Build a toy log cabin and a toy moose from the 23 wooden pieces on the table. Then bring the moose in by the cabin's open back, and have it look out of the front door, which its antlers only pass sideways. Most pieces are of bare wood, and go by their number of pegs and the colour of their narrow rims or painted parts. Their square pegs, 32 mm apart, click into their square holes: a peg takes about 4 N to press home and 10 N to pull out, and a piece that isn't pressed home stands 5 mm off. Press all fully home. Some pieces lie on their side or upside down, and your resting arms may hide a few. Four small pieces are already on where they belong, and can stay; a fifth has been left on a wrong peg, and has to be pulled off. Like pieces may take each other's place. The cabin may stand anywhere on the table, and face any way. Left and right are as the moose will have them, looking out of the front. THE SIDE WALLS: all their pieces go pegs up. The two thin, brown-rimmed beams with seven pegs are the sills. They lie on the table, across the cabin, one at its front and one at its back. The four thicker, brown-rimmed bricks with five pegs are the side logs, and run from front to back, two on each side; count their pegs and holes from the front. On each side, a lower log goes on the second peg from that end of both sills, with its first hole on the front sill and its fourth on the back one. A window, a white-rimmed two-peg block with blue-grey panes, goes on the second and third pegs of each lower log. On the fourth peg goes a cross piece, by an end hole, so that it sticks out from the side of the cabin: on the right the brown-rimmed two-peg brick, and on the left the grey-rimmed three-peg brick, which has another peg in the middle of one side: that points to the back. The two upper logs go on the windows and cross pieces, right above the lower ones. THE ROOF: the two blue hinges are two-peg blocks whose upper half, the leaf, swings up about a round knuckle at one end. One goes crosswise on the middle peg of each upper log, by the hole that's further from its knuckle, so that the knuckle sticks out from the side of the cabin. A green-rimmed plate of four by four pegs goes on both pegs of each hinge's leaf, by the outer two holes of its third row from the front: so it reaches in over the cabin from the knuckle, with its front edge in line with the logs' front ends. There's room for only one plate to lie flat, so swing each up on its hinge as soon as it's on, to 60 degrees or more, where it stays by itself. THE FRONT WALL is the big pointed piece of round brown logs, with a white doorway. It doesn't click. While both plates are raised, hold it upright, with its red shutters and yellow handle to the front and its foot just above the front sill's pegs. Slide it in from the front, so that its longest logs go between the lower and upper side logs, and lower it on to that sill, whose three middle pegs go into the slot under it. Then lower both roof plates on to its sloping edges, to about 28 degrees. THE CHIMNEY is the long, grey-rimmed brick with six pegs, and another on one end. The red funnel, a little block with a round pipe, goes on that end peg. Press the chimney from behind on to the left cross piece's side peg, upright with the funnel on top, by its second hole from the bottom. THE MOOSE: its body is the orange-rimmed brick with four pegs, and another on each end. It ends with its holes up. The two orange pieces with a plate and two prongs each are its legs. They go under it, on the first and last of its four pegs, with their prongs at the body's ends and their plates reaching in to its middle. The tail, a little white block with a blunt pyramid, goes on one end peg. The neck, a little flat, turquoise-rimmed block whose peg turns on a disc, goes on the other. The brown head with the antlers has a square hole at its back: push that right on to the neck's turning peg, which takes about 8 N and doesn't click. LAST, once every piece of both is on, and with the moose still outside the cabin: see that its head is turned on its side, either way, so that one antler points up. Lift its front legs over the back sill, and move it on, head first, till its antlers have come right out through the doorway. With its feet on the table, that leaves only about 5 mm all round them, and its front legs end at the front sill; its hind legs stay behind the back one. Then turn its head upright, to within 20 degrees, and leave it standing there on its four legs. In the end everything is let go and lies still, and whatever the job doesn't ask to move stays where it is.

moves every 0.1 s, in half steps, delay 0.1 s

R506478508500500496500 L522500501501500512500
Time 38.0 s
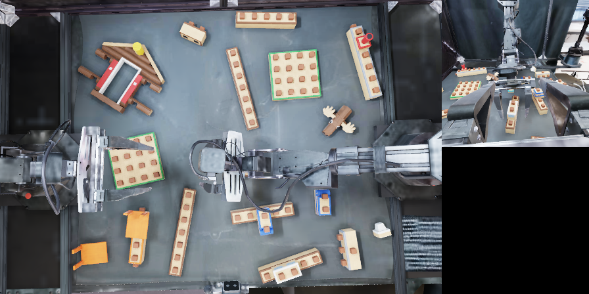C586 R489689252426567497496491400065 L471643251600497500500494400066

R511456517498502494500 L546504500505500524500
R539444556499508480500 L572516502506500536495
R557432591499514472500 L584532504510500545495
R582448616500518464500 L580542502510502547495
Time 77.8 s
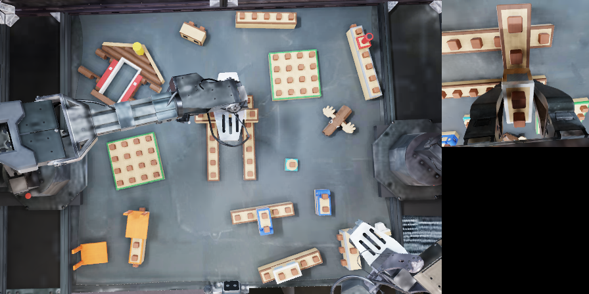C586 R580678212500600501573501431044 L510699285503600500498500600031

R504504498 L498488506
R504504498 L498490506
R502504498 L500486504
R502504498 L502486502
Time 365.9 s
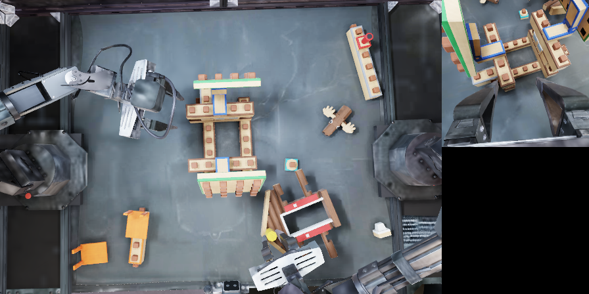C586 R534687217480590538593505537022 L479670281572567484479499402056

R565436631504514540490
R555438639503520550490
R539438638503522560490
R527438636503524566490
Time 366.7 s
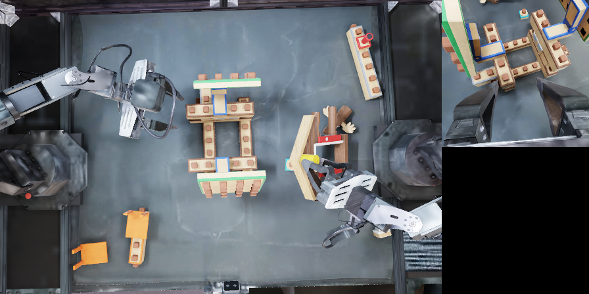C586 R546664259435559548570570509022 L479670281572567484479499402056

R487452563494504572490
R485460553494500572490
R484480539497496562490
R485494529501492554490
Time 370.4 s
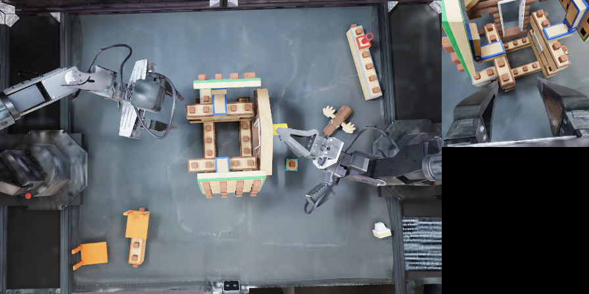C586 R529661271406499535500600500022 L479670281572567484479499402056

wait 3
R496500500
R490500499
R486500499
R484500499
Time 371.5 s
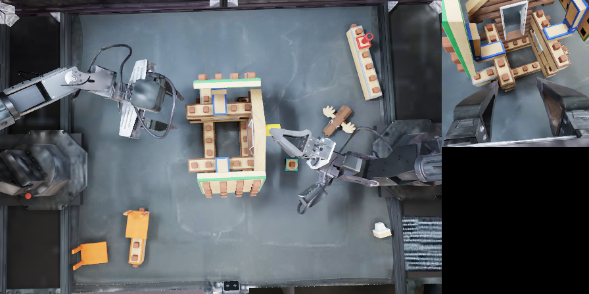C586 R525661270406500535500600500022 L479670281572567484479499402056

R484498499
R484498499
R488498499
R494498500
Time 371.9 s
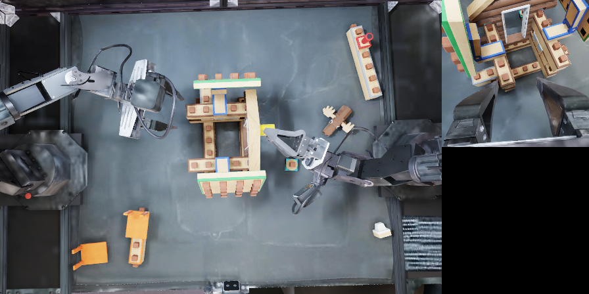C586 R523661270406500535500600500022 L479670281572567484479499402056

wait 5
R498500500
R496500500
R496504500
R500508500
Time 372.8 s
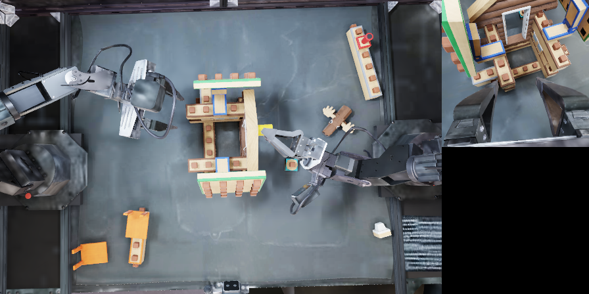C586 R522662270406500535500600500022 L479670281572567484479499402056

R502510500
R504512500
R504514500
R506518498
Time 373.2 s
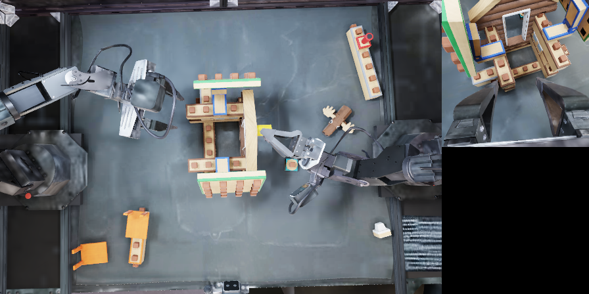C586 R522663270406499535499600501022 L479670281572567484479499402056

R506516500
R506516500
R506516498
R506516498
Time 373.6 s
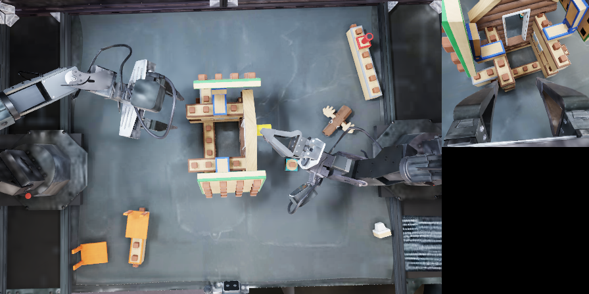C586 R522663270407497535498600501022 L479670281572567484479499402056

R506516498
R506516500
R506516500
R506514498
R504512498
R504510500
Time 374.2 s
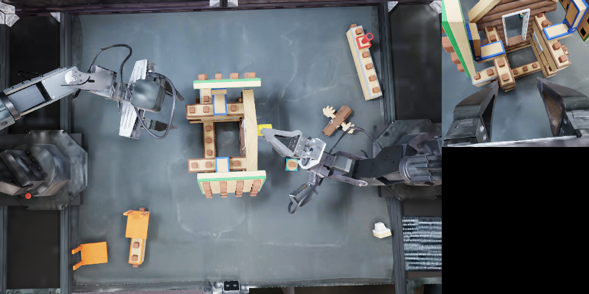C586 R522663270407497535497600501022 L479670281572567484479499402056

R502510500
R504510500
R502510498
R502510498
R502508500
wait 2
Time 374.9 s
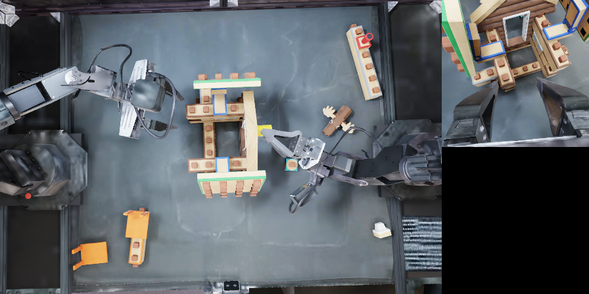C586 R522665270406499535499600500022 L479670281572567484479499402056

hold
R500498500500500500514 L485488485498500496500
R502500500500500500514 L470474468496502494500
R502500500500500500512 L464440452478502493500
R498492500 L467416446458498492500
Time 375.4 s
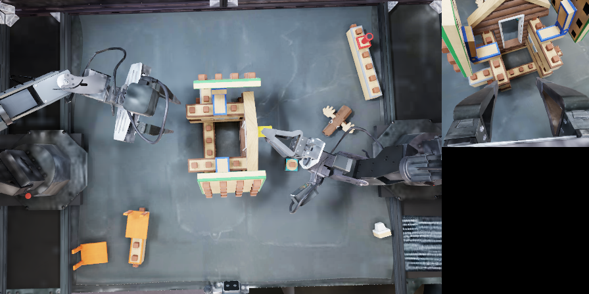C586 R523665270406501535501600500034 L476665275574564480478495403057

R520494491 L486404469442494497500
R543494482 L506398492434494501500
R559480481516504501500 L521406521432494507500
R565466483532510498500 L526414535431496511500
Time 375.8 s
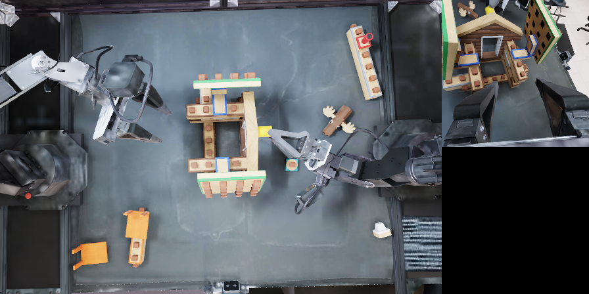C586 R528665269407500536501600503034 L475649271574553459482457411057

R552452497548518492506 L529426558431498515500
R540444506559524489506 L531432570431502517500
R524438509559532483507 L533452594433504519500
R514434505557536479500 L535466608435508519500
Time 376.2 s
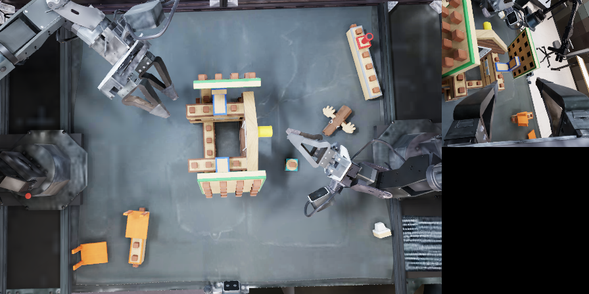C586 R536657270412494548514592538040 L482638282569539439491421439057

R495426488551538473507 L538508612445508519500
R483422481548542470505 L543538608453510516500
R468420464538544466507 L542554580469508510500
R458424454532546462505 L537556554480506507500
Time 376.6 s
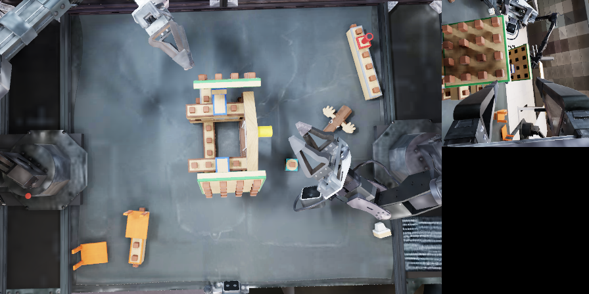C586 R534645268425492566543569558048 L490644300561526425500406467057

R449430433524548455509 L529540527490502503500
R442434419516550453507 L523528513
R439448403504552452505 L520510493
R437460393496552454500 L521500481
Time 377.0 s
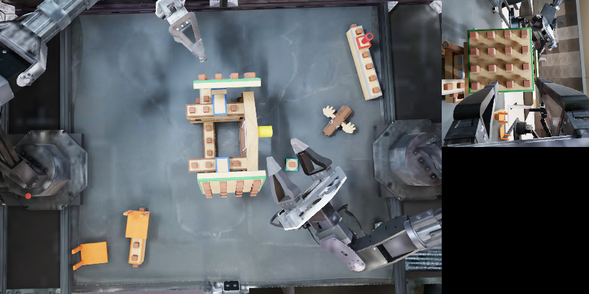C586 R524635255448501585578542547057 L494652304560524424504404473057

R441482391486548457500 L515492483502502494500
R445500391480546463500 L507492486
R449530397476542469500 L500490494
R451552405473538475500 L498490498
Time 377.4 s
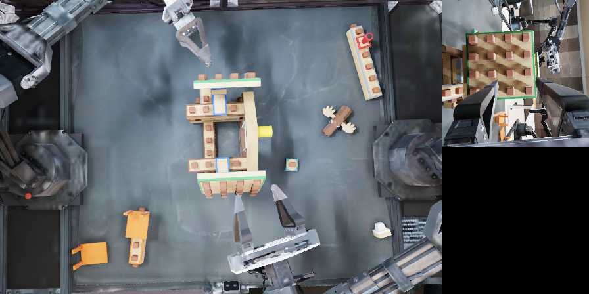C586 R514637237478519596596520518057 L496652302560524424503404473057

R461572438481528477500 L498490496
R470582466489518477500 L498490498
R478564501499508480500 L498490496
R483540523503502484500 L498492498
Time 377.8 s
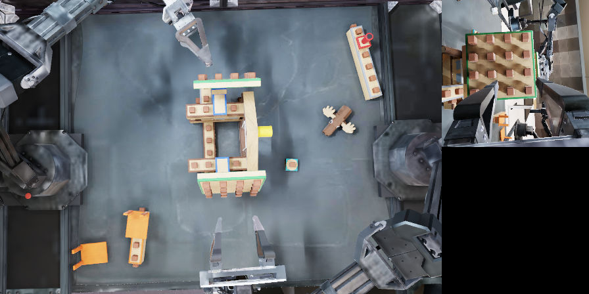C586 R508653228494527596600504505057 L496653302560523423502404472057

R490514534502500492500 L498492498
R494502536 L498490498
R497490526 L498492500
R497478516 L498494500
